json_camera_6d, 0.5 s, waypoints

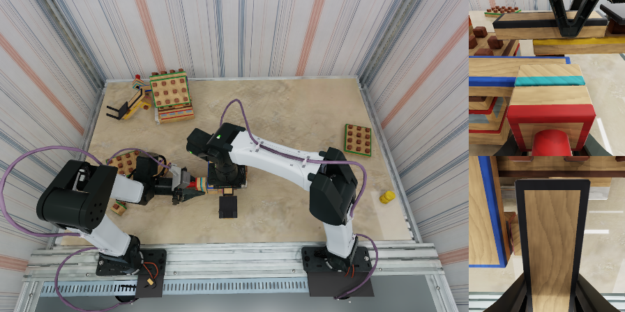R -19 91 787, 1 50 87, 100 -2 0, 31. L -105 104 841, 97 8 22, 4 86 -50, 31. Camera 845, -1 -49 -87
{"right": {"position": [-0.019, 0.091, 0.787], "rotation": [-0.016, -0.866, 0.501, 1.000, -0.021, -0.005], "gripper": 0.031}, "left": {"position": [-0.105, 0.104, 0.841], "rotation": [0.235, -0.500, -0.834, 0.044, 0.862, -0.504], "gripper": 0.031}}

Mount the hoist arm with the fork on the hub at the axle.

{"right": {"position": [-0.018, 0.092, 0.788], "rotation": [-0.016, -0.861, 0.508, 1.000, -0.018, 0.000], "gripper": 0.043}, "left": {"position": [-0.105, 0.104, 0.841], "rotation": [0.235, -0.498, -0.834, 0.043, 0.863, -0.503], "gripper": 0.000}}
